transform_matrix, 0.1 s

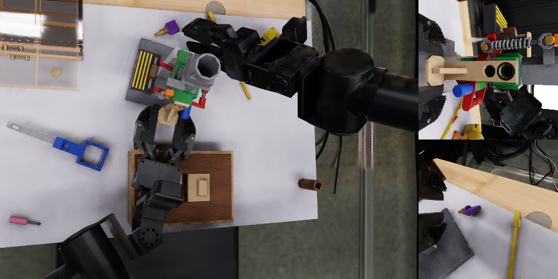R 525 -3 117, 39 51 -77, -70 -38 -61, 18. L 374 45 119, 94 -23 -25, -24 -97 0, 40. Camera 292 202 876, 4 -30 -95, -1 -95 30
right matrix: 0.602 -0.696 0.391 0.525 -0.772 -0.383 0.507 -0.003 -0.203 -0.607 -0.768 0.117; gripper: 0.018
left matrix: 0.247 -0.235 0.940 0.374 -0.057 -0.972 -0.228 0.045 0.967 0.003 -0.254 0.119; gripper: 0.040

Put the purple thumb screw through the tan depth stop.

right matrix: 0.641 -0.657 0.396 0.521 -0.754 -0.444 0.484 -0.006 -0.142 -0.609 -0.780 0.111
left matrix: 0.247 -0.234 0.940 0.374 -0.057 -0.972 -0.227 0.045 0.967 0.002 -0.253 0.119; gripper: 0.000
